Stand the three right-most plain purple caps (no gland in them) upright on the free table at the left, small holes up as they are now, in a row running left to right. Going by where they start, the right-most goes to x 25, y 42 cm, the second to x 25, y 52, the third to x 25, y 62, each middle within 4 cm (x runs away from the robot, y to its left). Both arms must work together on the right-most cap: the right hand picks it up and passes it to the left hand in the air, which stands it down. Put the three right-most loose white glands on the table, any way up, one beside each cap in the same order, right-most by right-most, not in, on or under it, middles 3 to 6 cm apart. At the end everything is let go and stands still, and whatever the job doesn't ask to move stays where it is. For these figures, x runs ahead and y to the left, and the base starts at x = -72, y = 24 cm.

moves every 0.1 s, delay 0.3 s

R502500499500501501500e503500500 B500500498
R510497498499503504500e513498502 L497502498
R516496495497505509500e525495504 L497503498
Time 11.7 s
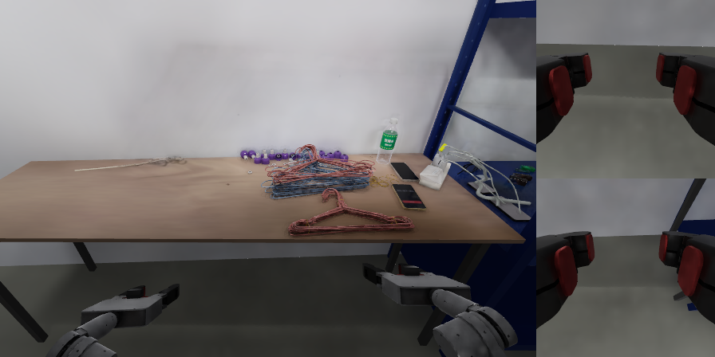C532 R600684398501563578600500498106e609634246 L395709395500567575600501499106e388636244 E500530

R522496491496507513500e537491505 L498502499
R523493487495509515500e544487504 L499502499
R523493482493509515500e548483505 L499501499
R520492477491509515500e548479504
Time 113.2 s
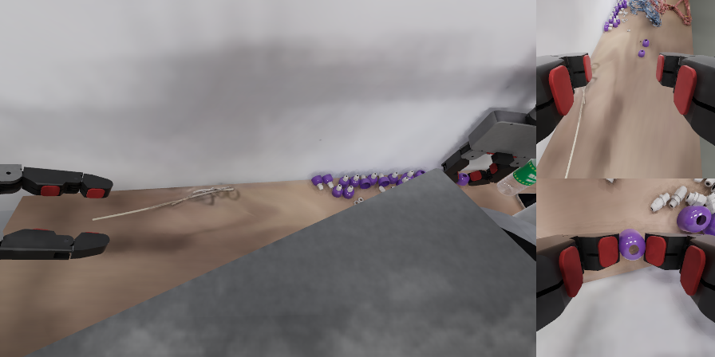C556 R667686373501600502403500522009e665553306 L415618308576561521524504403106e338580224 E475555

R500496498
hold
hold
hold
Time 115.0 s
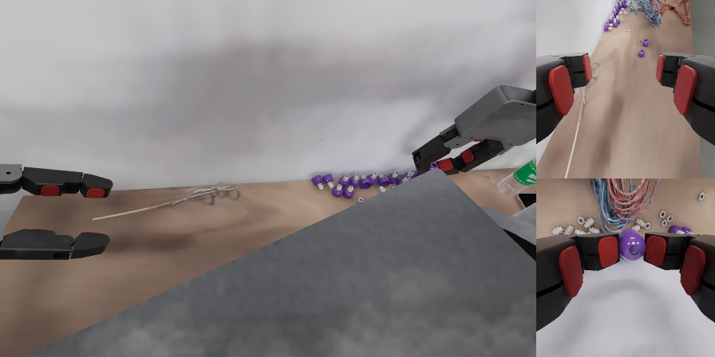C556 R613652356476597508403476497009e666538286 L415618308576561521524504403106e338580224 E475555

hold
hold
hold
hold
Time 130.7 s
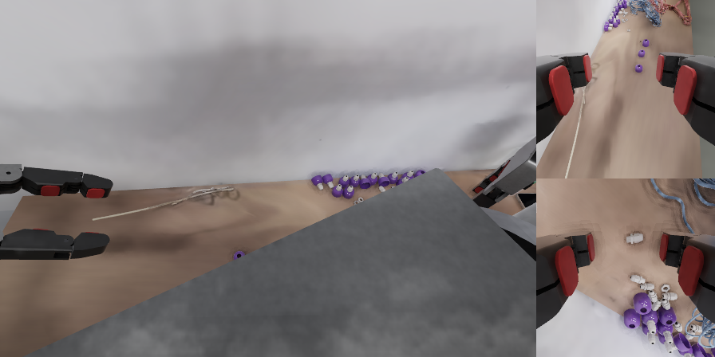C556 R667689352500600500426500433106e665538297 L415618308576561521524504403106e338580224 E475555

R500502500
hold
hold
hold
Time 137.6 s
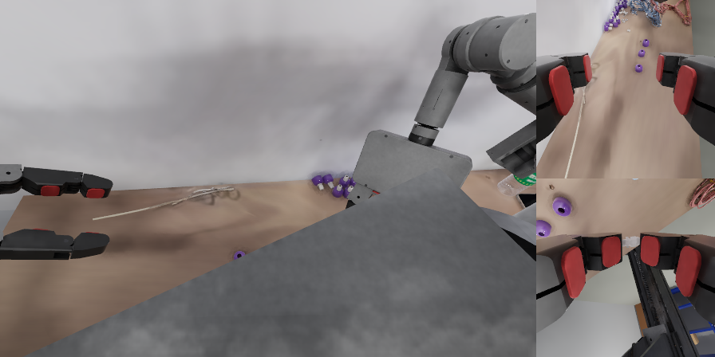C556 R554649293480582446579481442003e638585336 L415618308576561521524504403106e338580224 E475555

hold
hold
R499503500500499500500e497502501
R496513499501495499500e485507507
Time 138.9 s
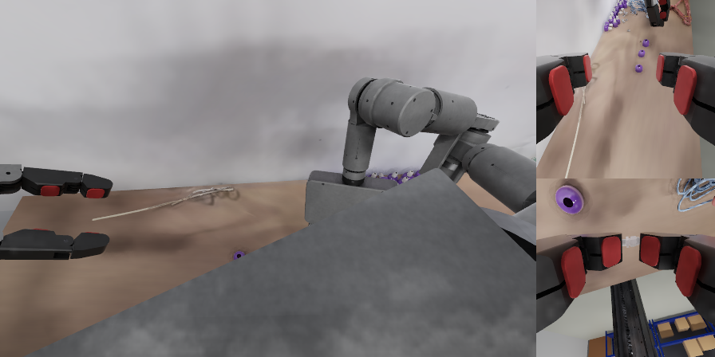C556 R542674293505592462596486477003e600596346 L415618308576561521524504403106e338580224 E475555

R481508501507490502500e472501494
R492503500503496501500e489500497
R498500500
hold
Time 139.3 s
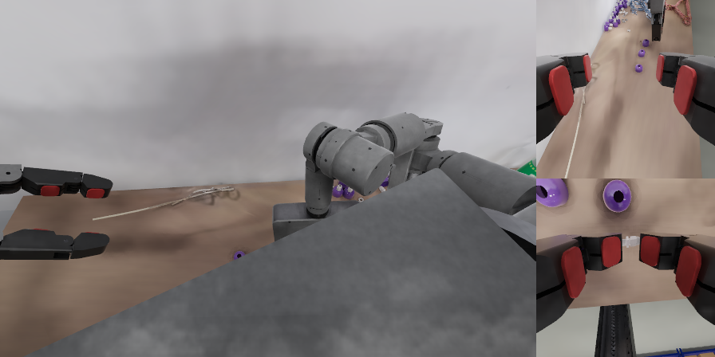C556 R528683293509598481600492502003e577599344 L415618308576561521524504403106e338580224 E475555

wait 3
R500505501
R500510502
R499513503e506515490
R499513502e506518488
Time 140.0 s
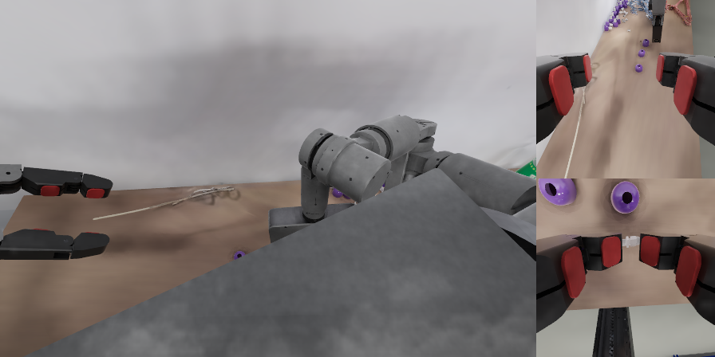C556 R528684294509598483600492503003e575600343 L415618308576561521524504403106e338580224 E475555

R501511501
R500508501
R500506501
R500504501
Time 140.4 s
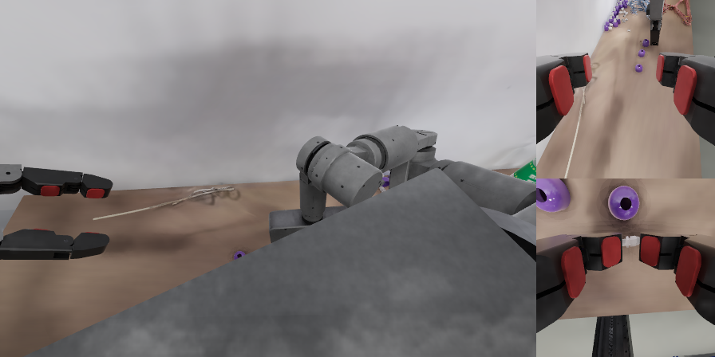C556 R528689295509598482600491503003e576604340 L415618308576561521524504403106e338580224 E475555

R500501500500500500540e501507494
R500499500500500500540e501508494
R500499500500500500540
R499498499499500500540
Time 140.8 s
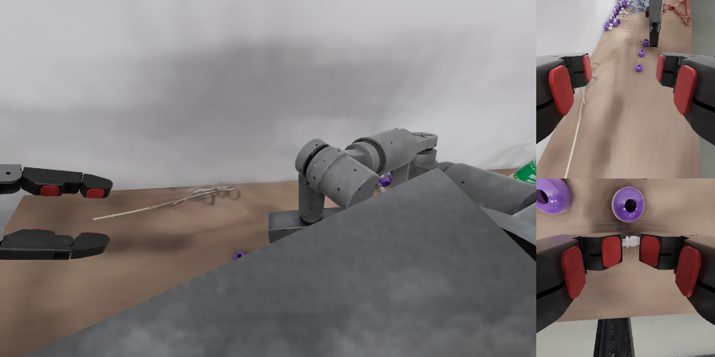C556 R528691295509598483600492503019e577605340 L415618308576561521524504403106e338580224 E475555

R500497500500500500540
R500497501500500500532
R500495500500500500519
R499494500500500501512e498505495
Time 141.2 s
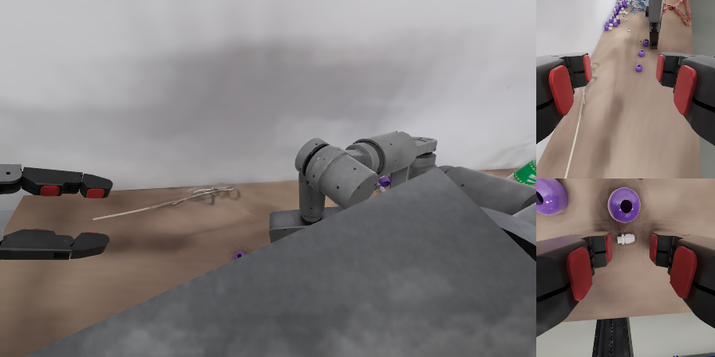C556 R529690295510598482599490503084e577606338 L415618308576561521524504403106e338580224 E475555

R499491500e496505495
R500490500
R500488500
R500487500
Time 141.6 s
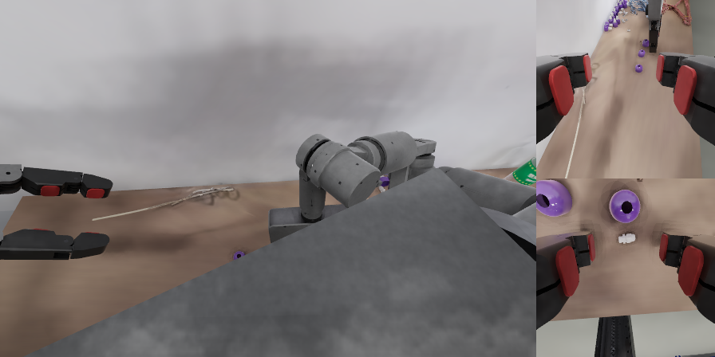C556 R528688296509598482600491502106e576606338 L415618308576561521524504403106e338580224 E475555

R500486500
R500486500
R500492500e494502496
R500498500e496504495
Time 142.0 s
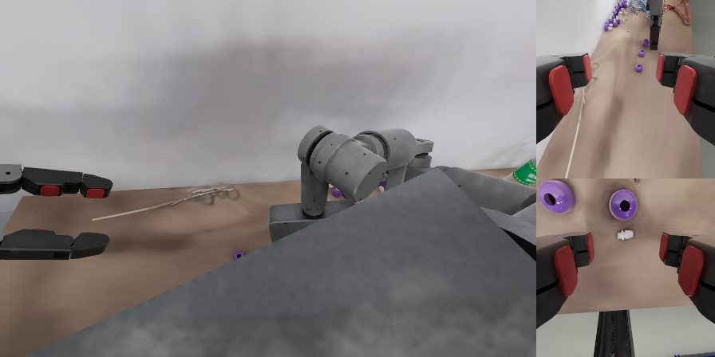C556 R528683295509598482600491502106e574606338 L415618308576561521524504403106e338580224 E475555

hold
hold
hold
R502499502500502499500e502499501
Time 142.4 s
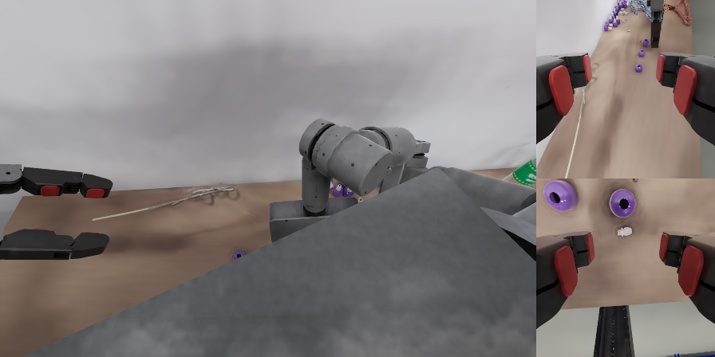C556 R528680295509598482600492502106e574606338 L415618308576561521524504403106e338580224 E475555

R508497508499507499500e512498506
R516494516497514498500e527496511
R524491524496521497500e541493514
R528486530496527498500e551490514
R532481535497531498500e561486512
R534475537497533499500e566481508
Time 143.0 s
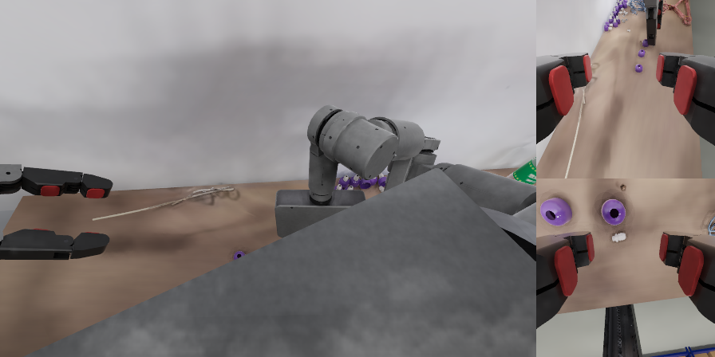C556 R533678301507597477598489485106e584604341 L415618308576561521524504403106e338580224 E475555

R535470538498535500500e570478502
R535466538499536501500e571475495
R534463537500534503500e568473488
R533461534501532504500e564473482
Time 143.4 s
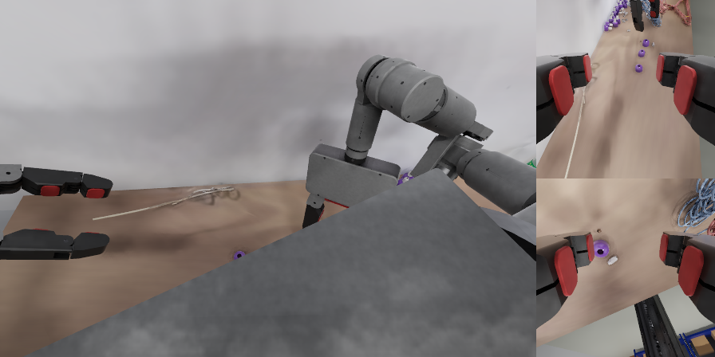C556 R545670314498596472584486447106e605598344 L415618308576561521524504403106e338580224 E475555

R531462529502529503500e555473478
R527465523503525503500e546475478
R522470518503520503500e537480478
R517477513502515503500e527485481
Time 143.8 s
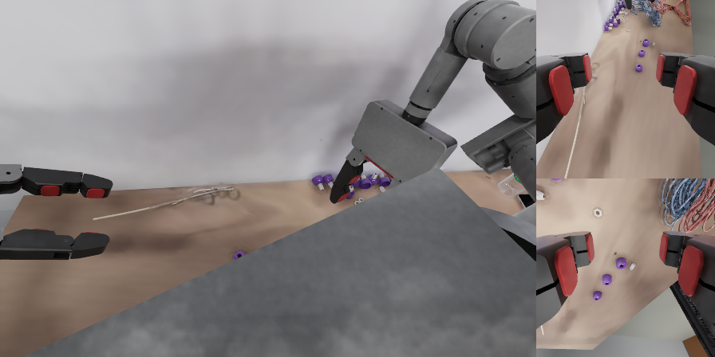C556 R560653330480596479545489411106e634587338 L415618308576561521524504403106e338580224 E475555

R510486507501509502500e516492488
R504494503501503501500e506496496
hold
hold
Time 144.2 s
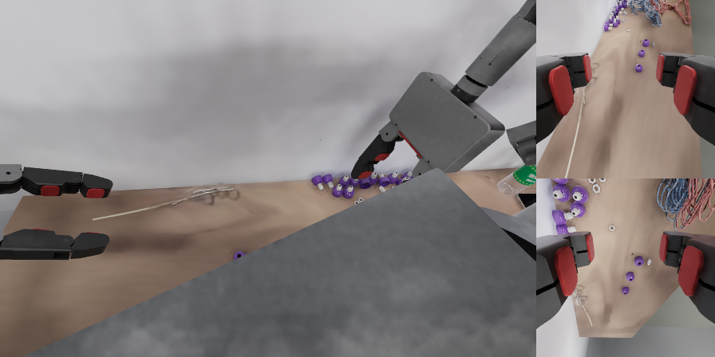C556 R568643337472595488524495403106e646580332 L415618309576561521524504403106e338580224 E475555

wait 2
R502501500499502499500e502498499
R508505502496508499500e510492491
R518510506493516498500e522485479
R529515511491523496500e529476469
